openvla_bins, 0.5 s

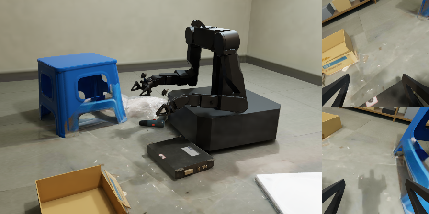R -168 -102 2066, -75 53 -41, -64 -39 66, 99. L -16 38 1672, -88 47 -3, -6 -5 100, 86. Camera 897, 0 -94 -34

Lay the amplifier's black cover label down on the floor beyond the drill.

138 142 144 95 84 82 240 145 146 134 132 168 118 168
